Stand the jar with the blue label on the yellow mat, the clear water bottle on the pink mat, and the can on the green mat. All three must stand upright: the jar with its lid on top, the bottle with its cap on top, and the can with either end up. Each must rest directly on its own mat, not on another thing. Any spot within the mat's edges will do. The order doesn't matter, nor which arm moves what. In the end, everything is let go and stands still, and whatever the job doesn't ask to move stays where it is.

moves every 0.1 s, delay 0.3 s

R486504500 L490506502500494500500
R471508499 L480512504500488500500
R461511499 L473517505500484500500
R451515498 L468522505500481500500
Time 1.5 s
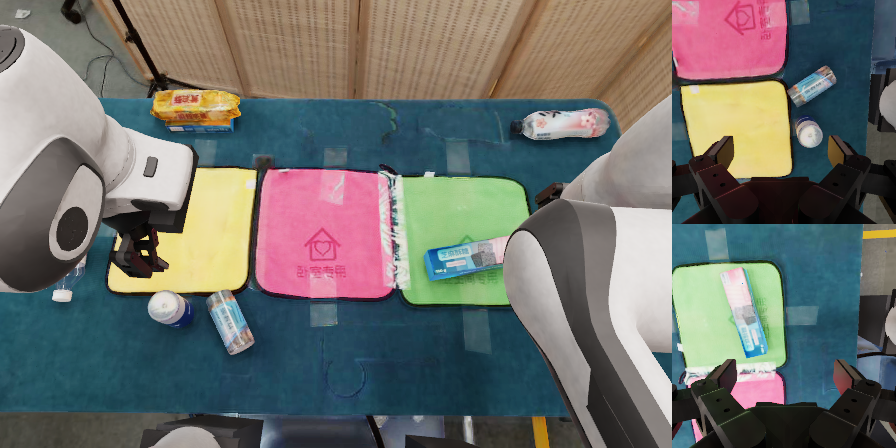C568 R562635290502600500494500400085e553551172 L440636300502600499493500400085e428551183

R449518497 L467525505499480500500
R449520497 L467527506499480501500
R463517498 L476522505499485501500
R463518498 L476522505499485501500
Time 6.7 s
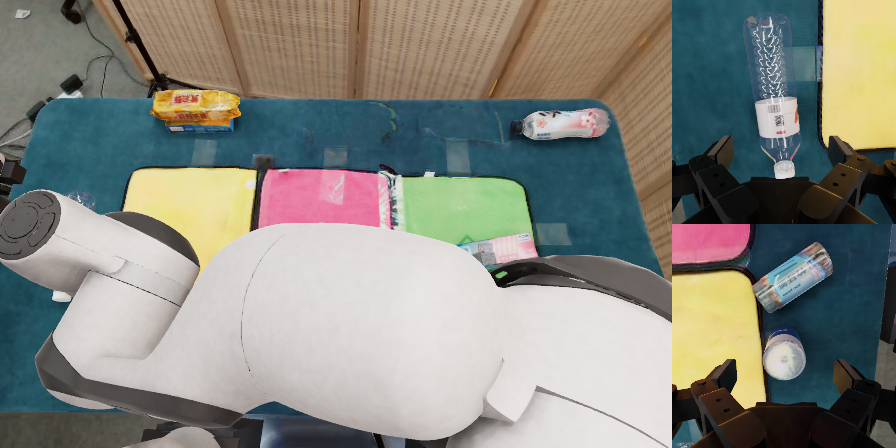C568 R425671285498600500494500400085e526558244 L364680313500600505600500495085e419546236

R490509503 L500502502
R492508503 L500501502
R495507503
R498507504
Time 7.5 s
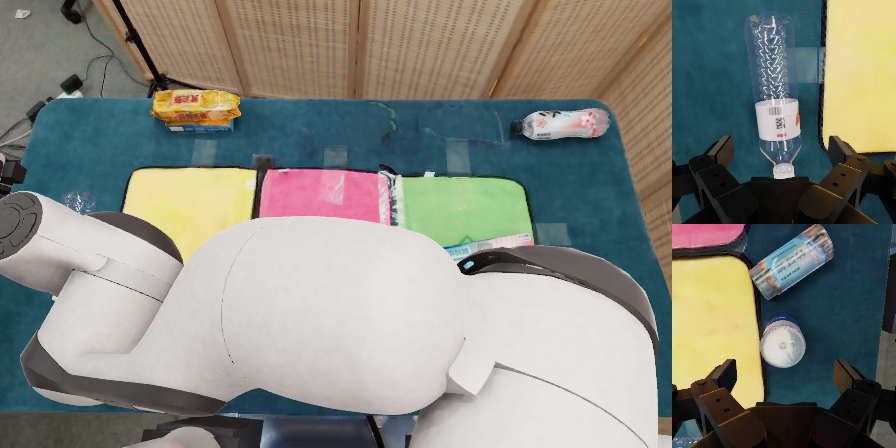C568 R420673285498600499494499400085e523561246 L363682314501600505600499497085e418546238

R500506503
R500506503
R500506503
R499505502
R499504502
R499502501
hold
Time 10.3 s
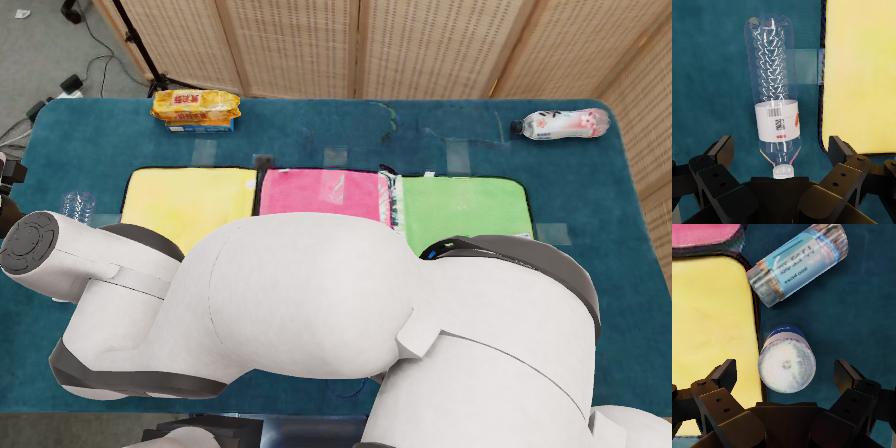C568 R421686286503600500494501400085e518567251 L364682314501600505600500496085e418546238

R496520499
R496515498500500503460
R497511498499500503460
R497508499499500503460
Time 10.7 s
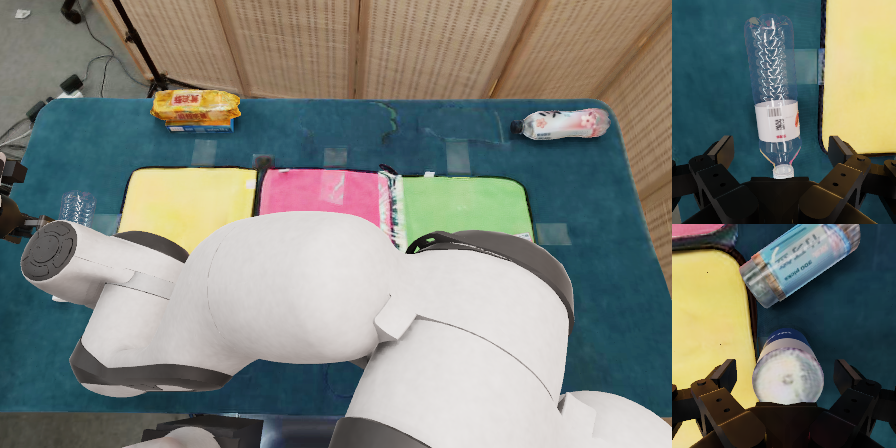C568 R421692286503600500493501400085e517570253 L364682314501600505600500496085e418546238

R497507499499500503460
R497507499499500503460
R497507499499500503460
R497507499499500503460
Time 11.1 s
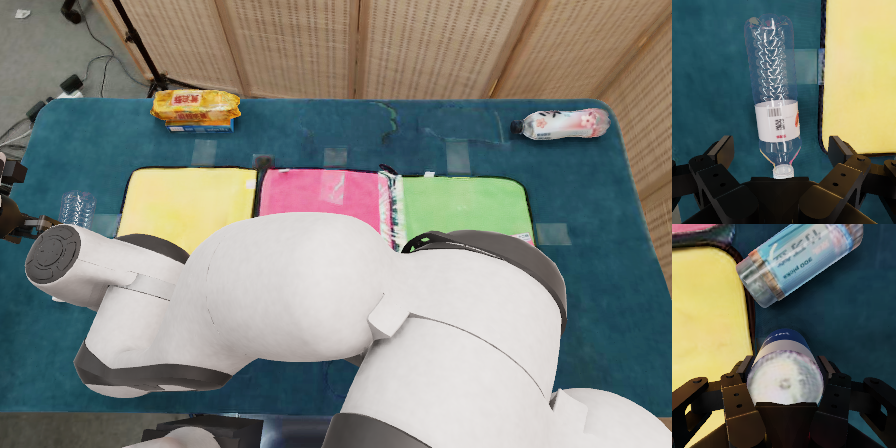C568 R421694286502600500493501400053e516570253 L364682314501600505600500496085e418546238

R498507499499500502460
R499507499
R499507499
R499507499
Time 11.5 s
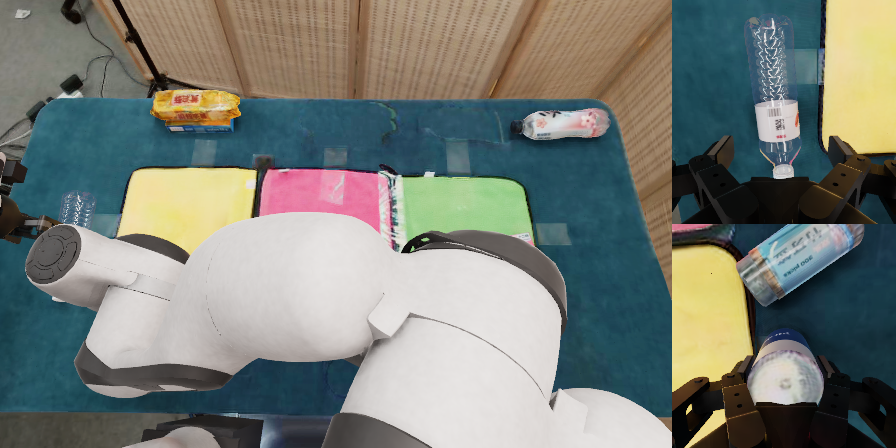C568 R420694286502600501493501400052e516570253 L364682314501600505600500496085e418546238

R499507499
R499497499
R499487499
R499472499
R499457499
R499458499
R502464498
R504475496
R505484495497499499490
R505488494497499499490
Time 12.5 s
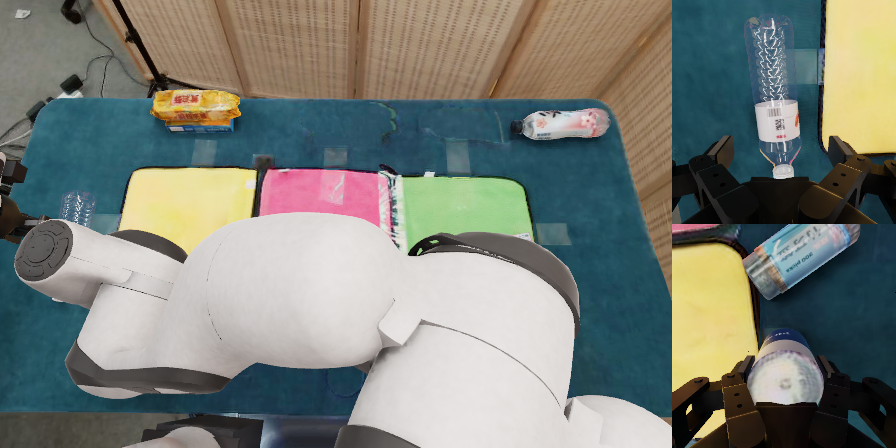C568 R419688287500600502493502400052e517568252 L364682314501600505600500496085e418546238

R505489494496499499490
R505489494496499499490
R505489494496499499490
R505489494496499500490
R518474499496499500490
R531459506
R546444512
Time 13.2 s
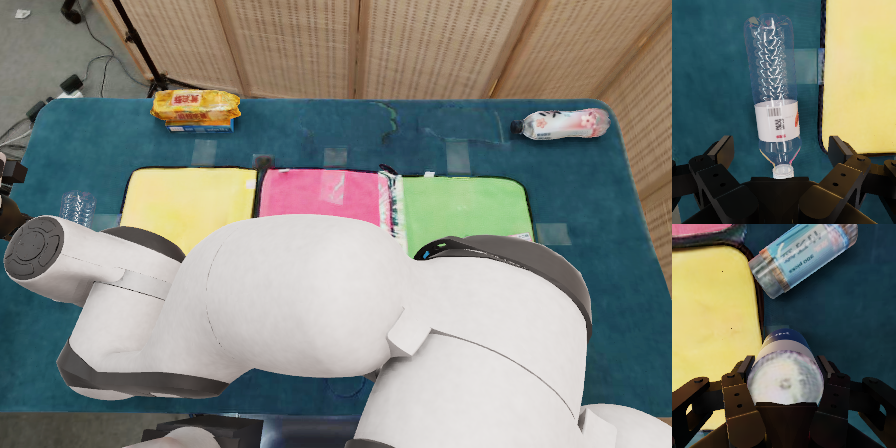C568 R419686287500600503493502400052e518567250 L364682314501600505600500496085e418546238

R556434515
R546448508
R550453507
R553459506
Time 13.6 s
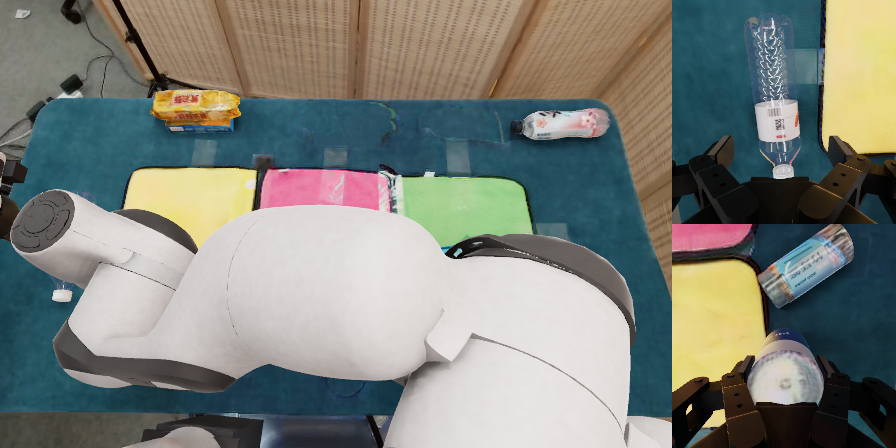C568 R424678290499600499493499400052e523563249 L364682314501600505600500496085e418546238

R556470507
R558478511
R557486512
R541491505
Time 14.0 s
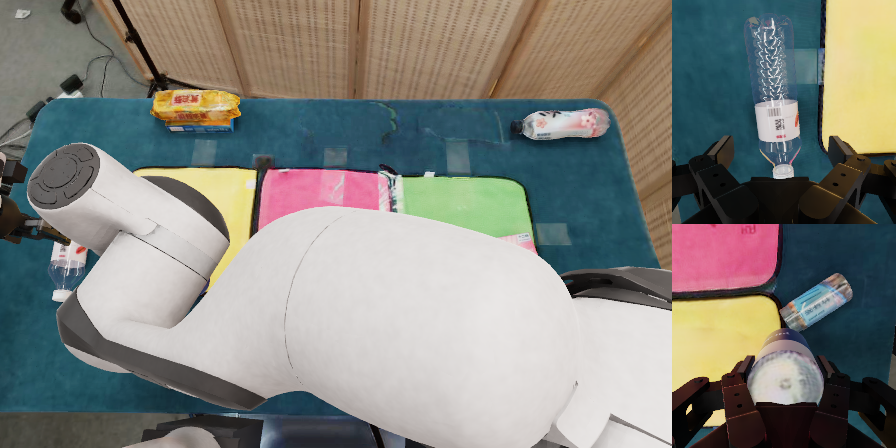C568 R437665296499600500494500400052e532554240 L364682314501600505600500496085e418546238

R539494505
R538494506
R543494510
R535493509
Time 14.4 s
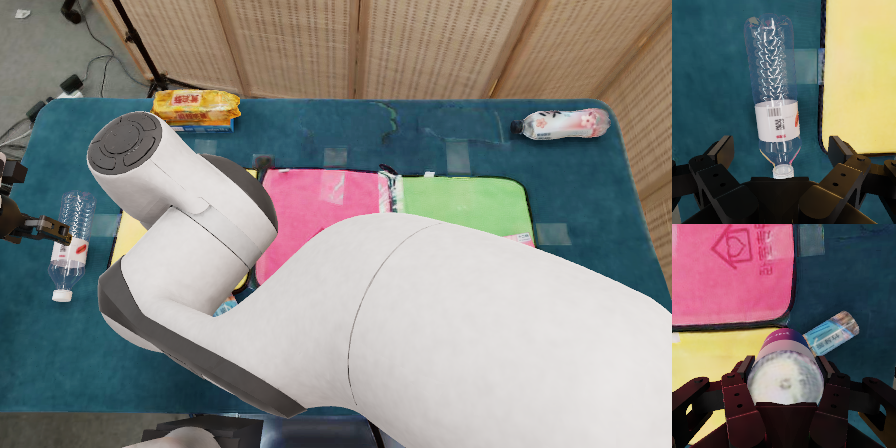C568 R452662301501600499494499400052e537550234 L364682314501600505600500496085e418546238

R537493511
R539493511
R543493512
R534493509
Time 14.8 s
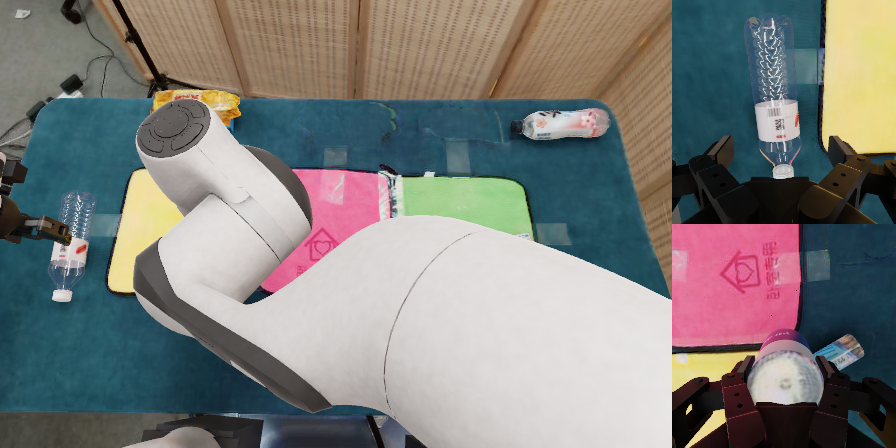C568 R463662304502600498494498400052e540548231 L364682314501600505600500496085e418546238

R536493510
R537493510
R541493512
R533493509
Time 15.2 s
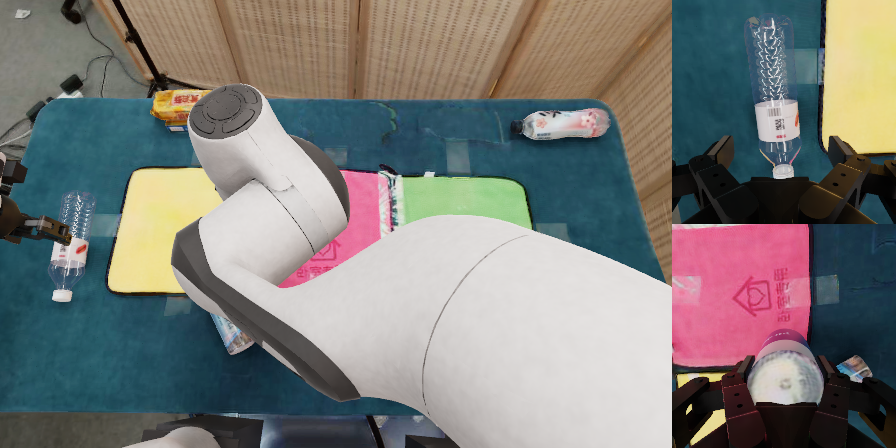C568 R474663309502600498494498400052e542547228 L364682314501600505600500496085e418546238

R535493510
R536493511
R541493513
R532493510
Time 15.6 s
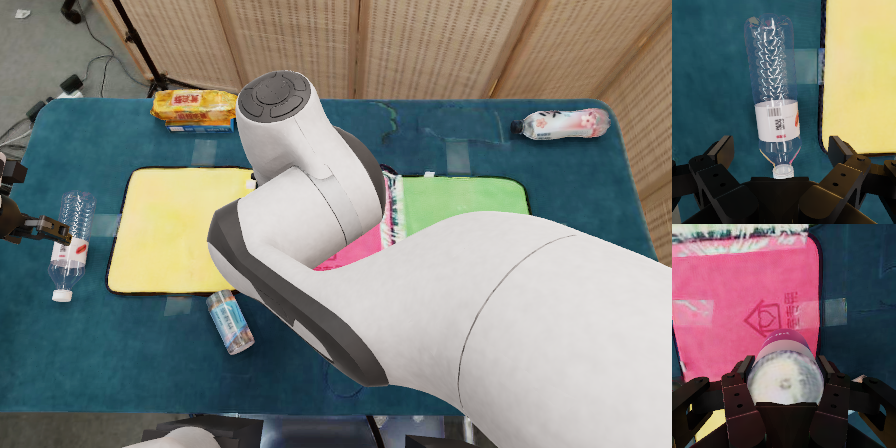C568 R485663313502600498494498400052e544546226 L364682314501600505600500496085e418546238

R534493510
R535493511
R540493512
R531493509
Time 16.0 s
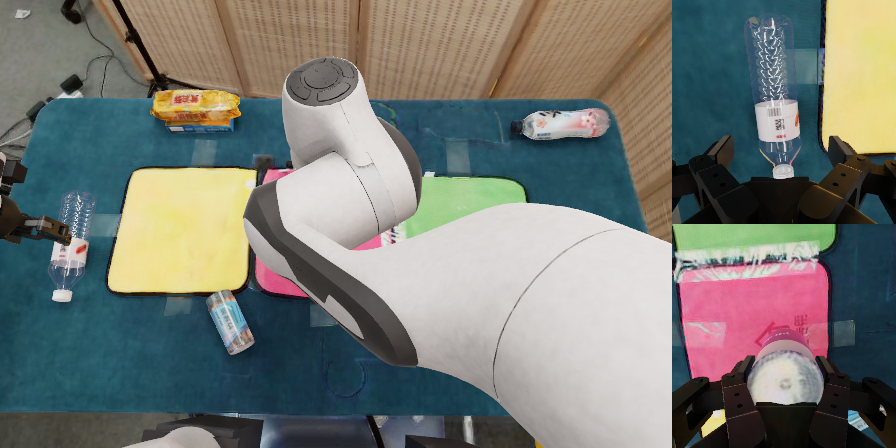C568 R496663317502600498494498400052e546546226 L364682314501600505600500496085e418546238

R533493510
R534493511
R539493513
R531493510
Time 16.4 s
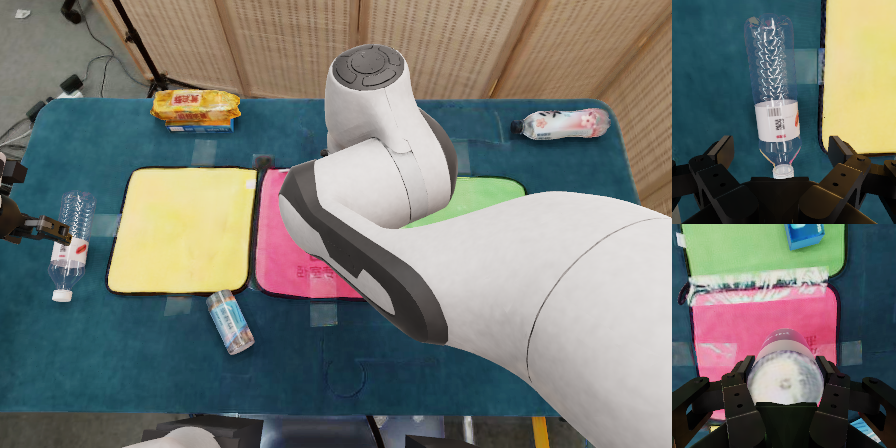C568 R507663322502600498494498400052e548545226 L364682314501600505600500496085e418546238

R533493511
R534493512
R538494515
R530494512
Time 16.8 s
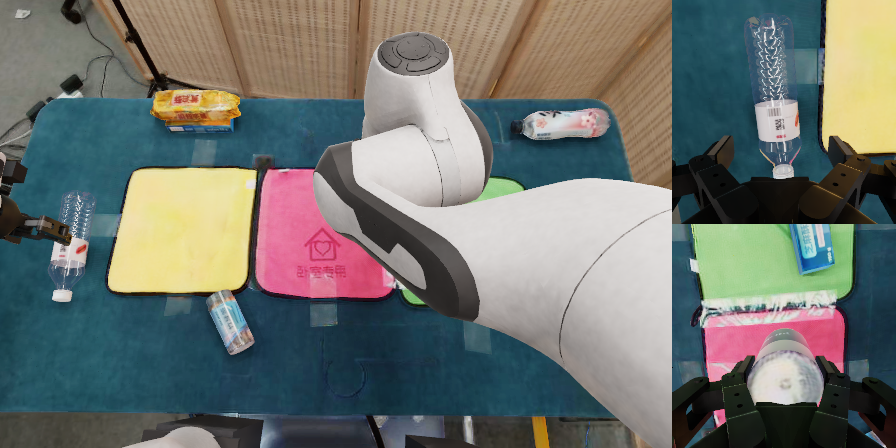C568 R518663326502600498494498400052e549545226 L364682314501600505600500496085e418546238

R532494514
R533494516
R537495519
R529495518
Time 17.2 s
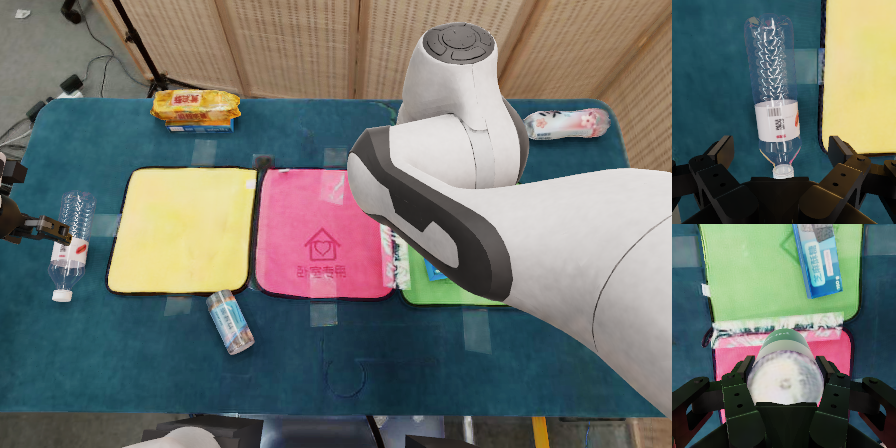C568 R529663329501600498493498400052e551545227 L364682314501600505600500496085e418546238

R531496521
R533498523
R538499526
R530500522
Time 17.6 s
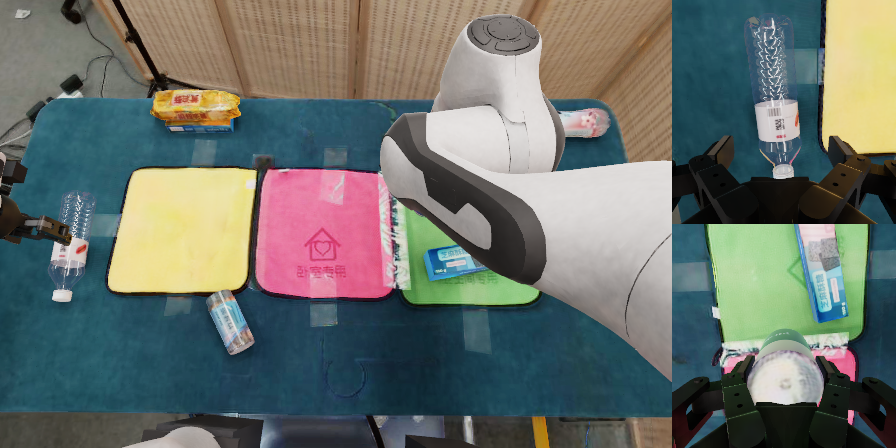C568 R539663332501600499493499400052e553546227 L364682314501600505600500496085e418546238

R526513521
R521525519
R519533518
R515541516
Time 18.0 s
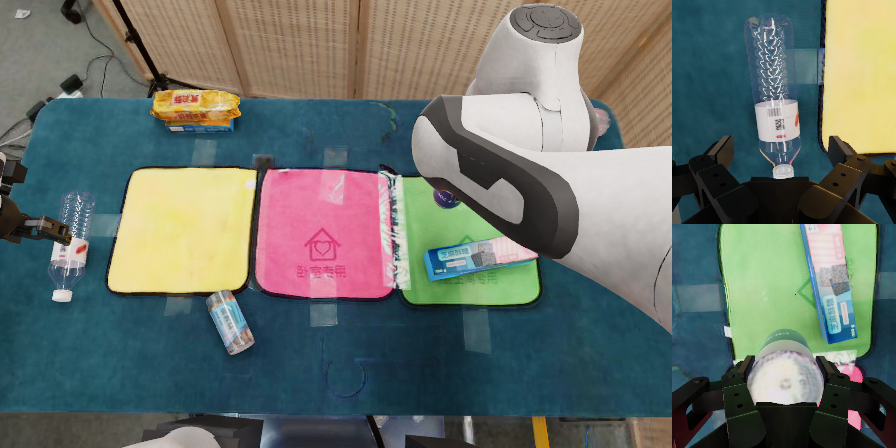C568 R549663336500600499493499400052e555546230 L364682314501600505600500496085e418546238

R511546513
R506546511
R504536509
R503530507
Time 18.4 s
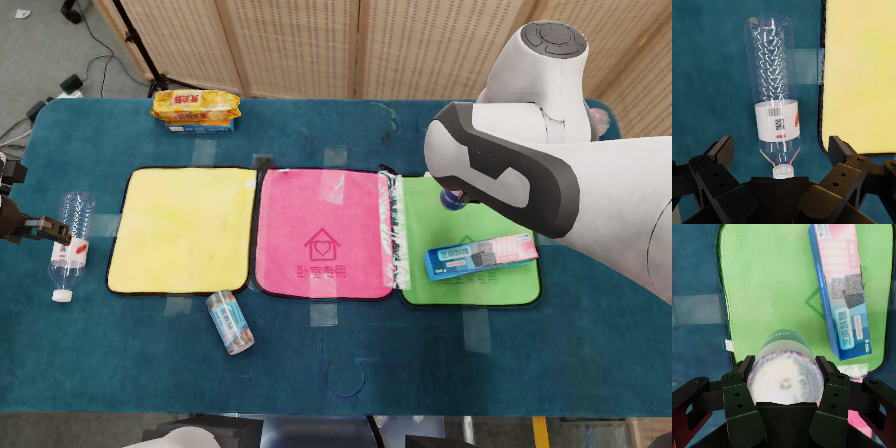C568 R554672338499600499492499400052e558549237 L364682314501600505600500496085e418546238

R503524507
R503519506
R503517506
R503514506
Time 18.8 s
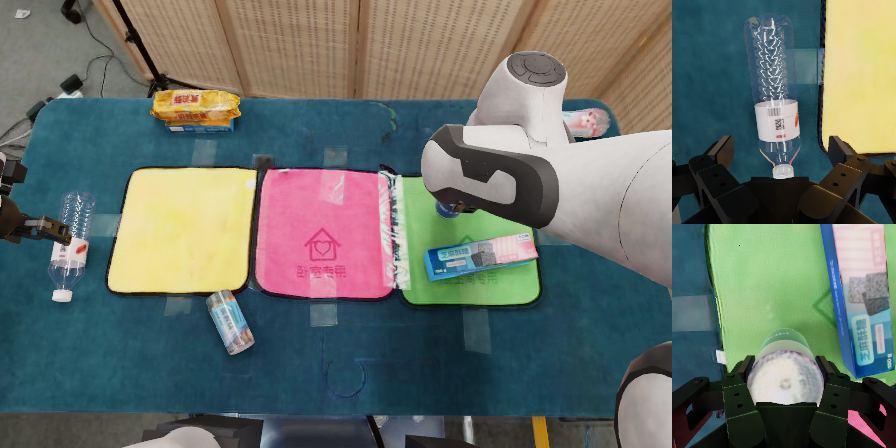C568 R554685339498600498493498400052e559552245 L364681314501600505600500496085e418546238

R502512505
R502511505502500498490
R502510505502501498490
R502509505502501498490
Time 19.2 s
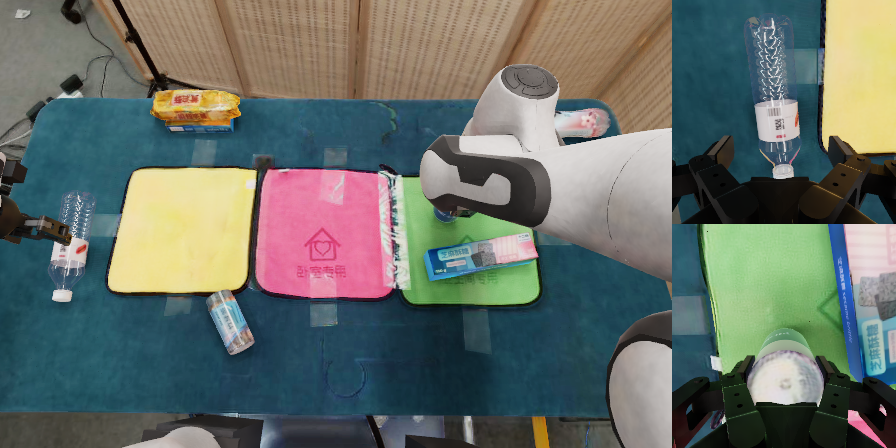C568 R555690339498600498494498400052e560554248 L364681314501600505600500496085e418546238

R502510504
R501507504
R501506504
R501506504
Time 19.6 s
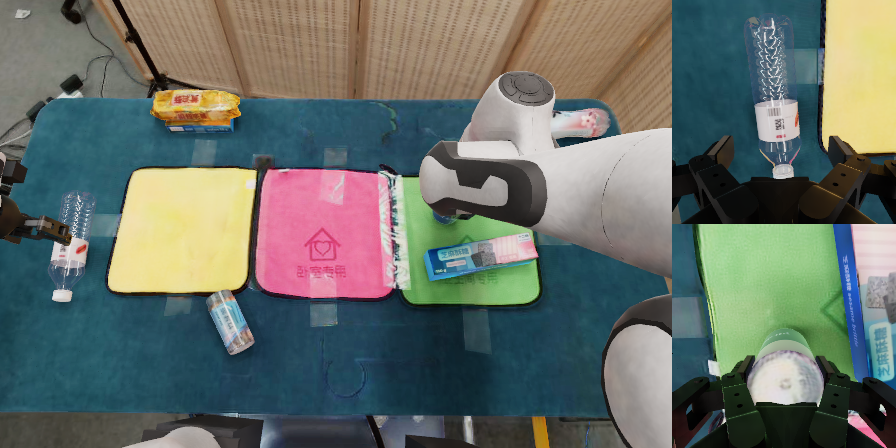C568 R555693339498600499494498400052e561556250 L364681314501600505600500496085e418546238

R501506504
R501506504
R501506503
R501505502
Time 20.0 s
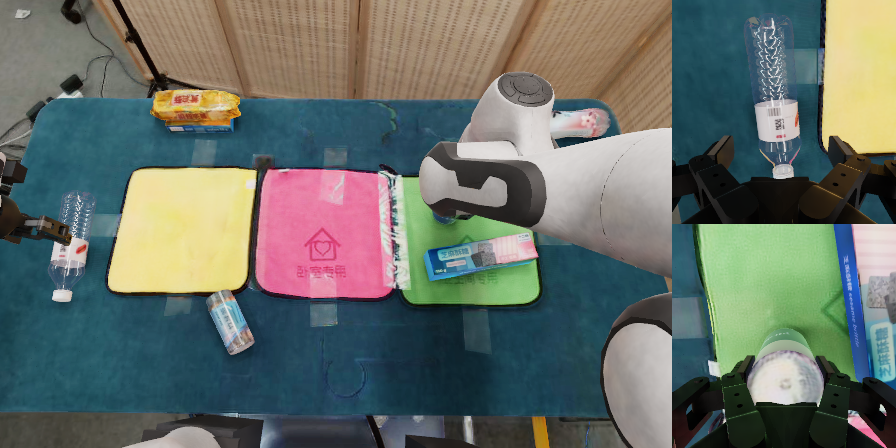C568 R555693340498600499494499400052e561556250 L364681314501600505600500496085e418546238

R501505502
R501505501
R501505501
R501505501
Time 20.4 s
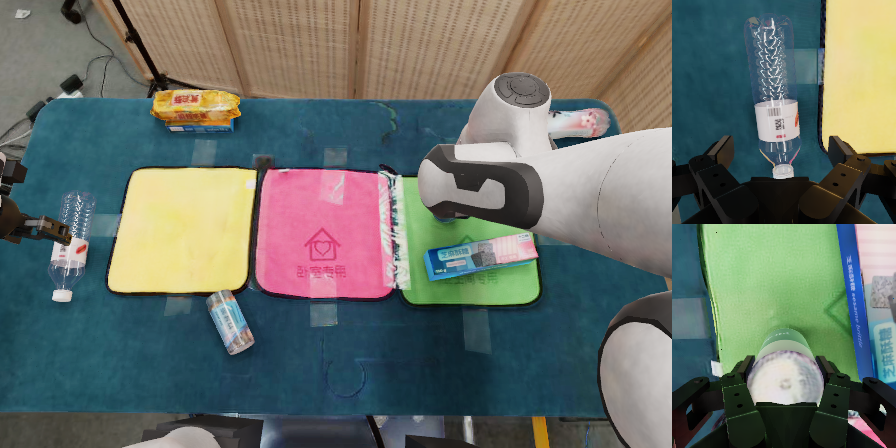C568 R555693340500600500493500400052e560556251 L364681314501600505600500496085e418546238

R501504501500500500533 L498515500500498500500
R501503501500500500533 L497530500500495500500
R501503501500500500533 L496535501500494500500
R501501500500500500524 L495546502499494500500
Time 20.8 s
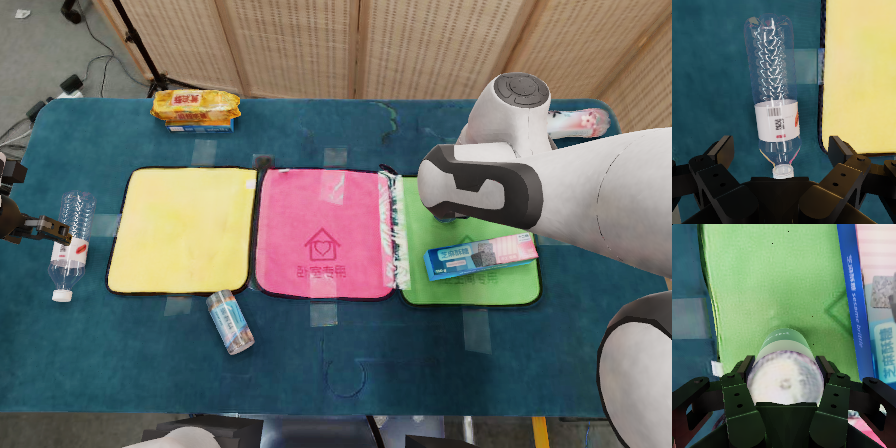C568 R555693340500600500493500400052e560556251 L364682314501600505600500497085e418547238

R501498500500500499513 L493553504498493500500
R500480500 L494552506498495501500
R500465500 L495550507498497501500
R501450500 L496542509
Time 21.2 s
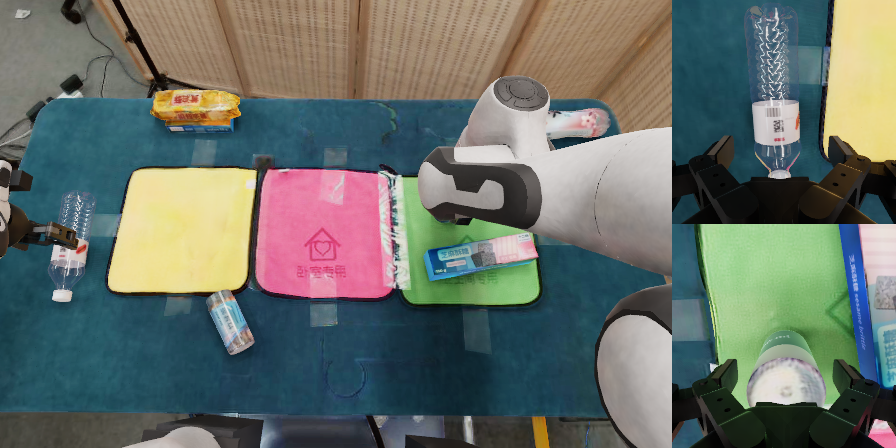C568 R555695340499600500493500400084e560556251 L364688313500600507600499502085e416548242

R502439498 L496533510
R501435496 L495526511
R503435494 L494521510
R505437493498500502500 L494519510
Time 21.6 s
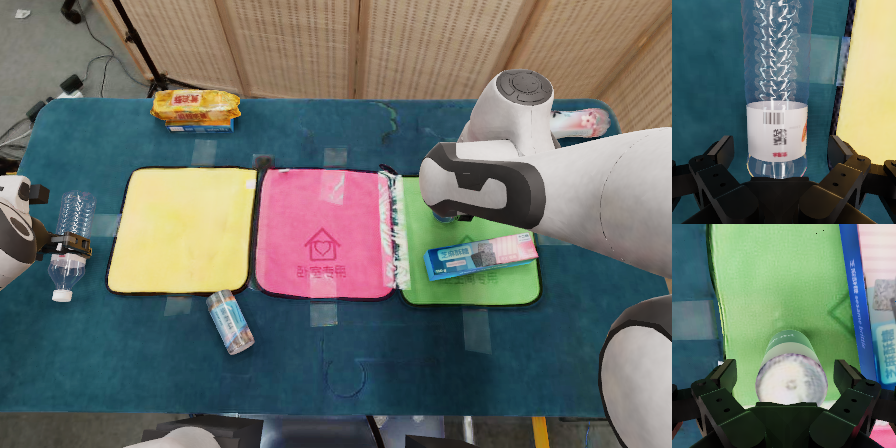C568 R556690342501600501493501400085e560555249 L364699312499600506600500507085e413552250

R506441493498499503500 L494519509
R504455493497499504500 L494517508
R502470493497499504500 L494516508500501499460
R498483493497499504500 L494514508500501499460
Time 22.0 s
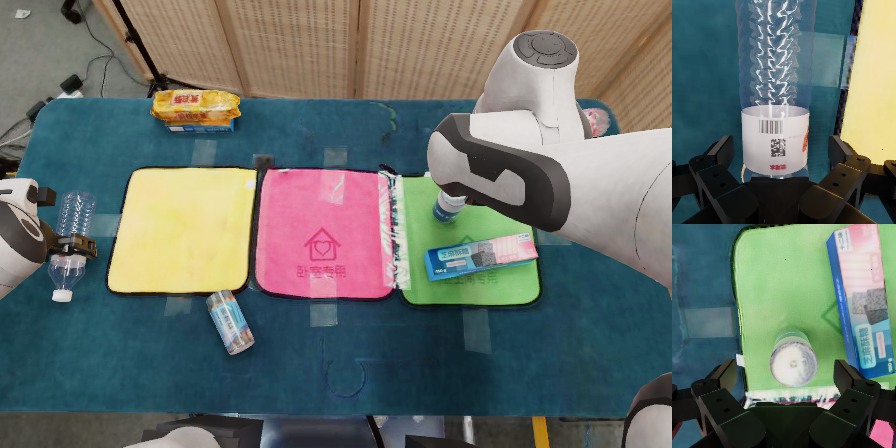C568 R558674342503600502493502400085e558550240 L364703313499600505600501507085e412554253

R496490493498499504500 L494513508500502499460
R495492493498499504500 L494512508499502499460
R495492493498499504500 L494512507499502499460
R495492493498499504500 L495513507499501499460
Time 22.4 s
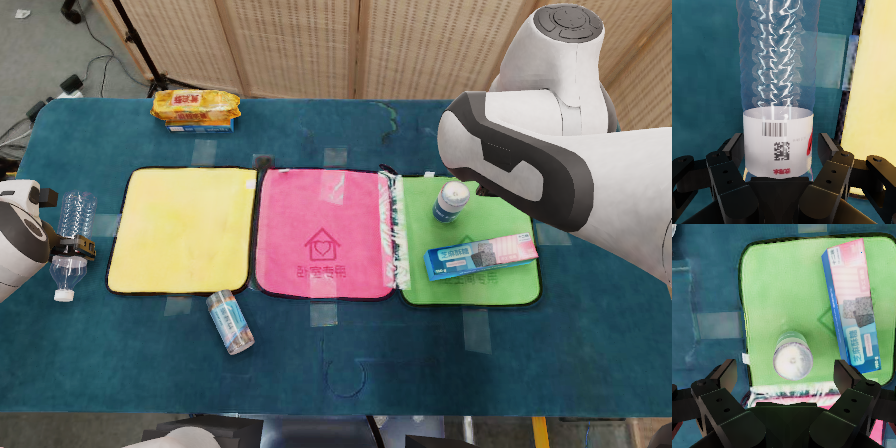C568 R560667342504600502493502400085e558548236 L364704313499600506600501507063e411554254

R495492493498499504500 L495513507499501499460
R495492493498499504500 L495513507
R496491494498499504500 L495513507
R497491495499500503500 L495513507
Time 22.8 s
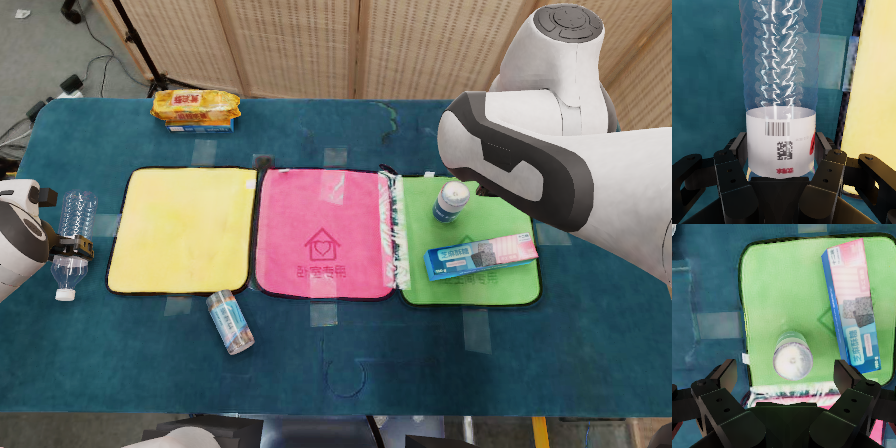C568 R560667342504600502493502400085e558548236 L364704313499600506600501507059e411554254

R498492497 L495512506
R498495498 L496502505
R498497498 L497494504
R498498498 L497493503
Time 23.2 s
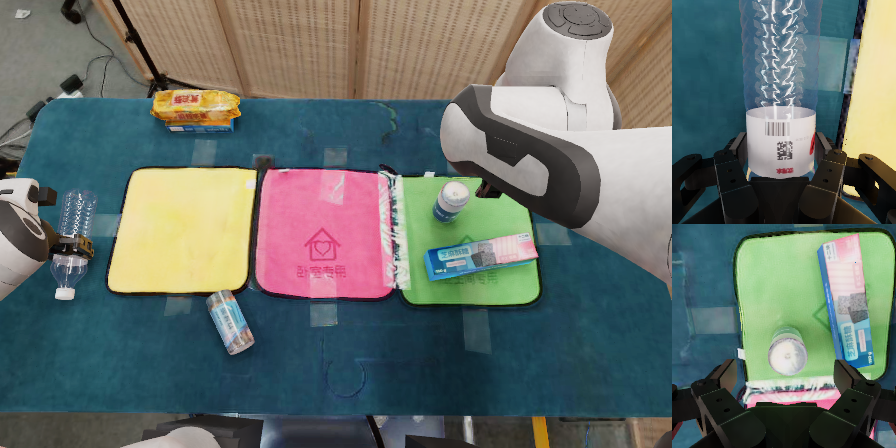C568 R559666341501600500494500400085e558548235 L363704314499600506600501507059e411554255

R498498498 L498488502
R498498498 L499484501
R498498498 L500481500
R499498499 L501480499
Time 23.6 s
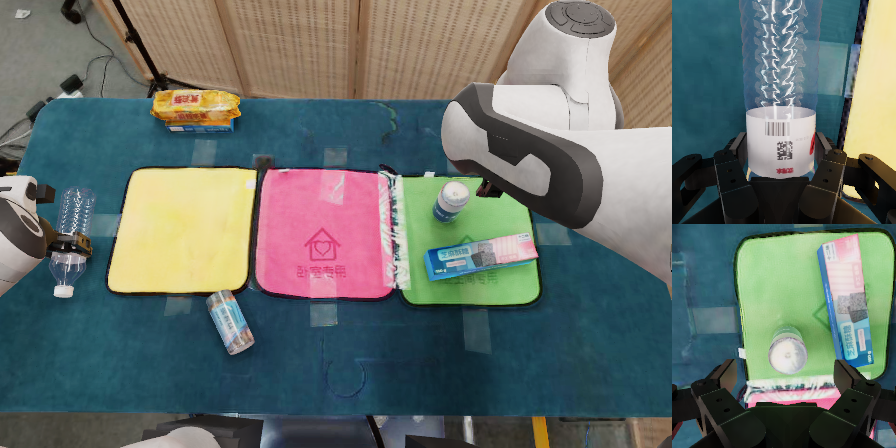C568 R559665341500600500493501400085e558548235 L363703315499600506600500507059e411554254

R500498499 L501481498
L501483497
L501485496
L502486496
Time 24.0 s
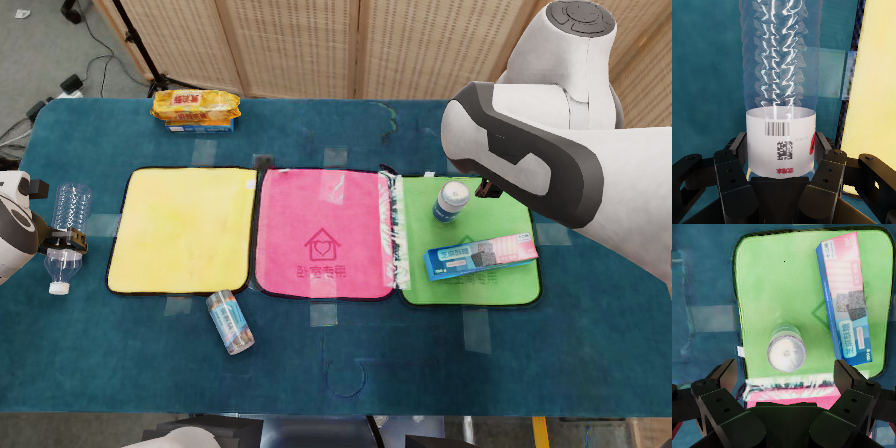C568 R559665341500600500493500400085e558548235 L362699316500600507600500508059e412553253

L502489496
L502491495
L502494495
L502495495
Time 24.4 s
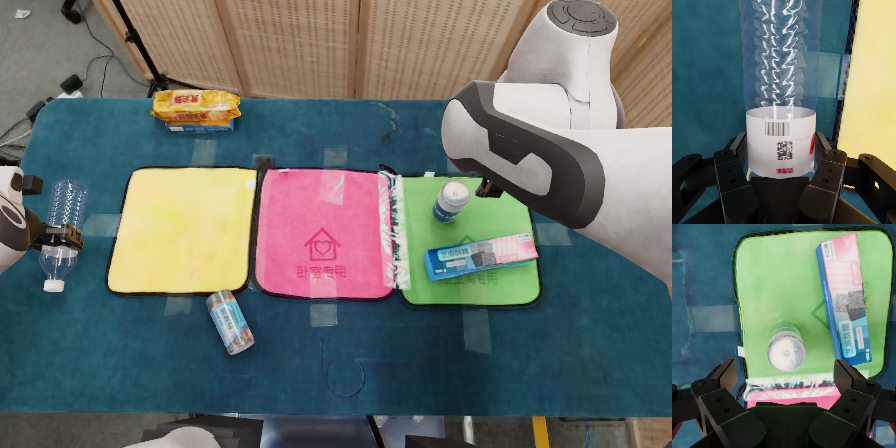C568 R559665341500600500493500400085e558548234 L362696316500600507600499507059e413552250

L502496495
L502496495
L502496495
L502496495
L502496496
L502496497
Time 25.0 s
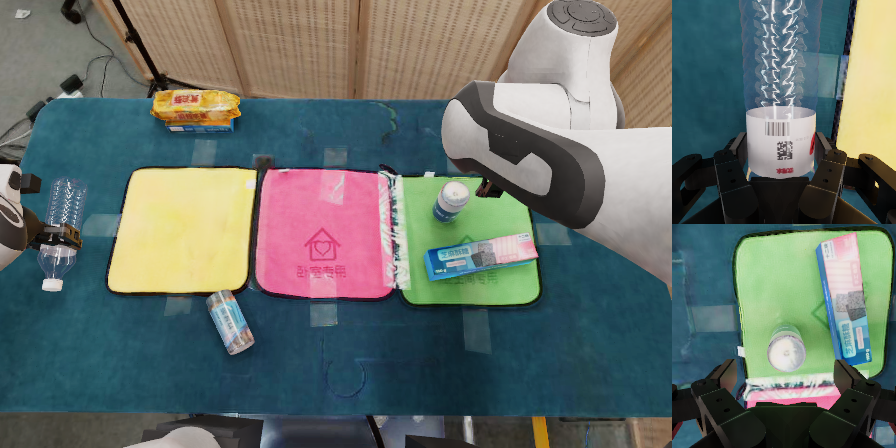C568 R559665341500600500493500400085e558548234 L362695316500600507600499506059e413551250

L501497498
L501499498
L501501498
L501501498
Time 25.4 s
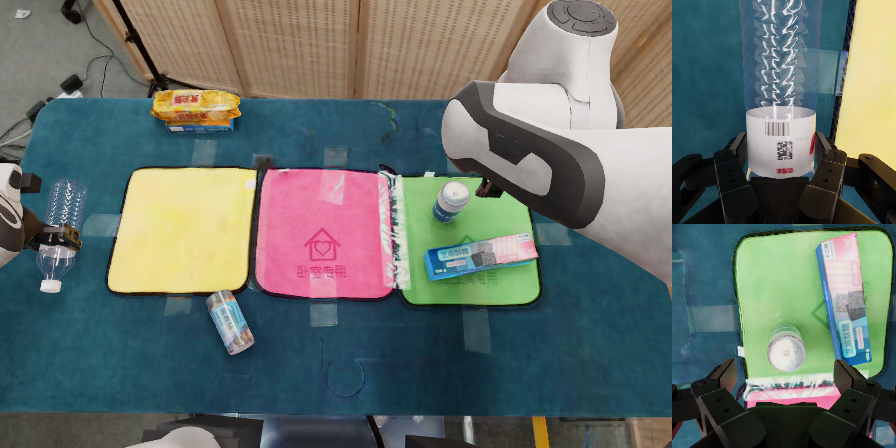C568 R559665341500600500493500400085e558548234 L362694315500600505600500506059e414551249

L501501498
L501501499
L501501499
hold
hold
L501501499
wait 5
L514496500495498498490
L529492500490496496490
L535490501488496494490
L540487505487495493490
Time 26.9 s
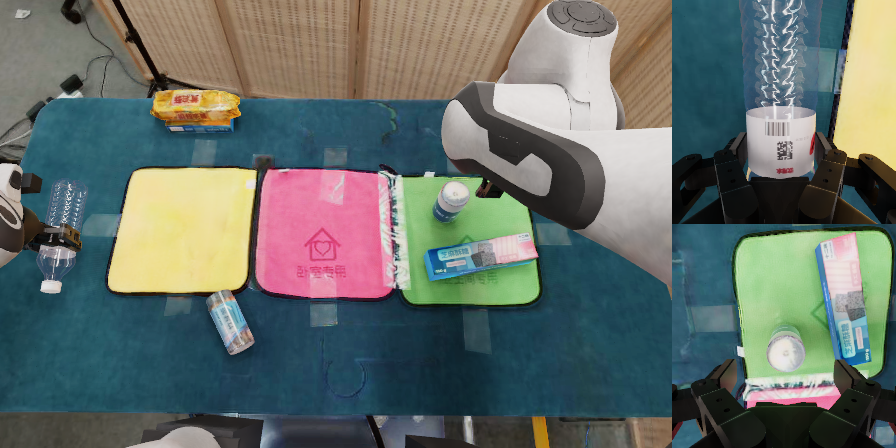C568 R559665340500600500493500400085e558548234 L363694315500600504600499507059e414551248

L540485506485495493490
L535487505486495494490
L537488506485494494490
L539489507484494493490
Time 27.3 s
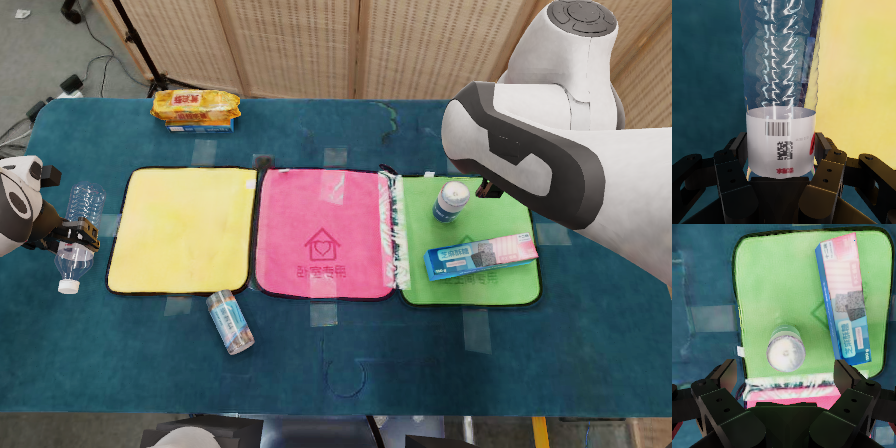C568 R559665340500600500493500400085e558548234 L374692314506599492599495512059e417549247

L538490507485495493490
L540490509485495493490
L542491510484494492490
L541494511485494492490
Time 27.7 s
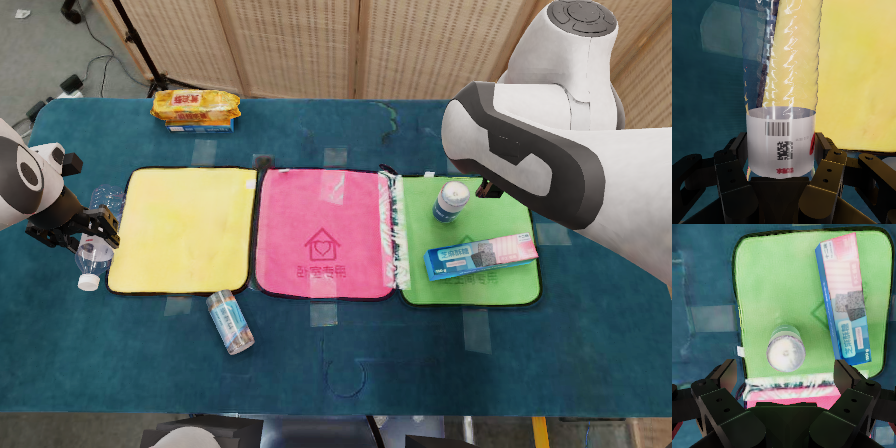C568 R559665340500600500493500400085e558548234 L386687313513596477598491519059e420549247

L544496513485493491490
L548498516485492489490
L546501516485492489490
L548501517484492488490
